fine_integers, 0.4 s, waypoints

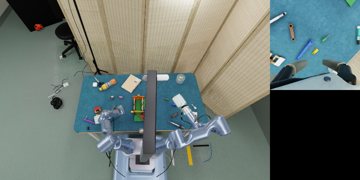R 366 -304 271, 33 -4 -94, 80 55 25, 30, tips -6 70 133, -4 123 141, -12 86 85, -30 86 81, -49 91 78. L 324 423 20, 47 18 -87, -37 93 -1, 74, tips -8 49 136, -8 141 145, 5 86 85, 23 87 81, 41 93 78. Camera -154 43 1403, 49 1 -87, -1 -100 -1
36616,-30368,27082,13480,24785,1735,3021,-577,7020,13348,-439,12349,14091,-1216,8584,8535,-3005,8556,8066,-4915,9083,7797,32439,42331,1989,-4914,25749,1181,7396,-829,4940,13591,-781,14104,14458,465,8570,8536,2260,8687,8114,4113,9336,7840

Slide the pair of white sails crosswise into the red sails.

36618,-30352,27079,13468,24777,1753,3330,-577,7028,13346,-439,12346,14090,-1216,8584,8535,-3008,8555,8077,-4913,9083,7790,32555,42323,1766,-4891,25718,1306,2096,-817,5367,13610,-741,13761,14454,469,8569,8550,2260,8688,8114,4113,9336,7840
